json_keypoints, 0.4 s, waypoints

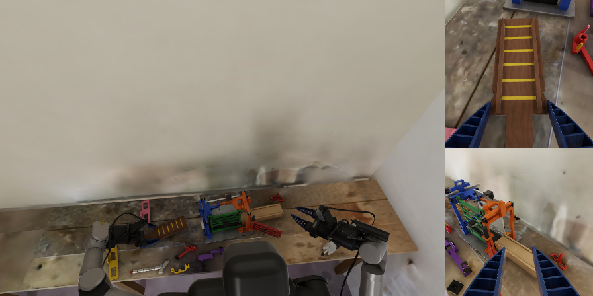R 328 -282 270, 67 67 -32, 71 -71 0, 34. L 390 375 47, 20 -71 -68, -95 -31 4, 70. Camera -65 41 1203, 65 -4 -76, -9 -100 -3
{"right": {"points": [247.9, -362.4, 308.6, 309.1, -262.9, 270.0, 347.5, -301.4, 270.1]}, "left": {"points": [365.5, 459.9, 128.5, 346.8, 361.1, 49.0, 432.3, 388.8, 45.5]}}

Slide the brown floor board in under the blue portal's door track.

{"right": {"points": [247.7, -362.2, 308.5, 308.9, -262.6, 270.0, 347.7, -301.6, 270.0]}, "left": {"points": [385.7, 397.7, 126.1, 370.4, 310.8, 41.1, 419.4, 316.0, 41.3]}}
